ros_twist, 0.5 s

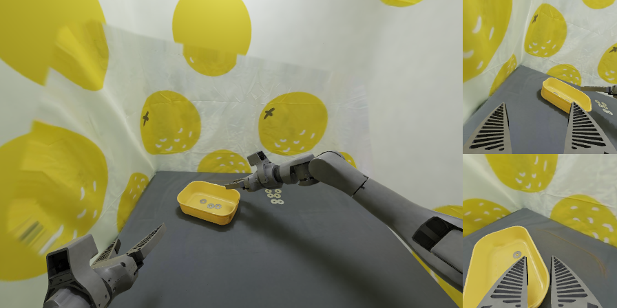R 514 20 102, 52 64 -57, 71 -69 -12, 44. L 210 264 164, 93 1 -36, 13 -94 31, 119. Base. Camera -124 25 584, 88 0 -47, 0 -100 0

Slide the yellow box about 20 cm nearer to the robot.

right_twist: {linear: {x: 0.015, y: -0.022, z: -0.051}, angular: {x: -0.02, y: 0.03, z: 0.05}}
right_gripper: {position: 0.037}
left_twist: {linear: {x: 0.000, y: 0.000, z: 0.000}, angular: {x: 0.00, y: 0.00, z: 0.00}}
left_gripper: {position: 0.119}
cmd_vel: {linear: {x: 0.000, y: 0.000}, angular: {z: -0.002}}
